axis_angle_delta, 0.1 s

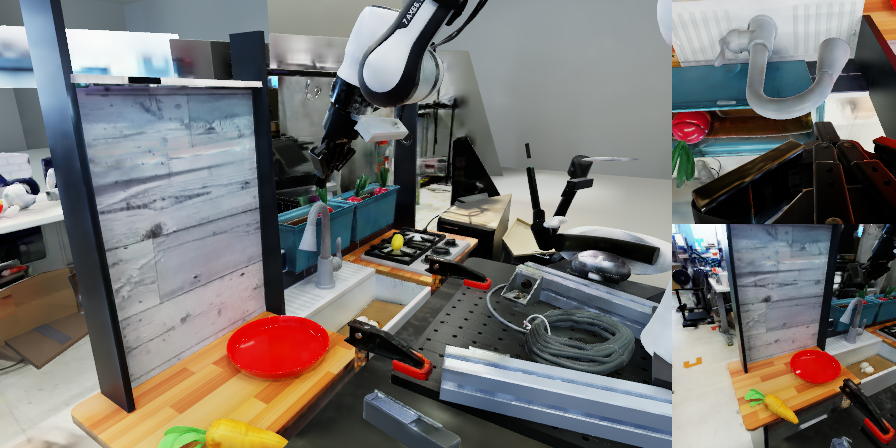R 633 -158 270, 42 1 -91, 0 100 2, 0. Camera 107 522 440, 56 -78 -29, -81 -58 0

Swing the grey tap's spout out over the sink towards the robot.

position: 1.5 0.0 0.1; rotation: -0.30 -0.59 0.75 2.1; gripper: 0.0
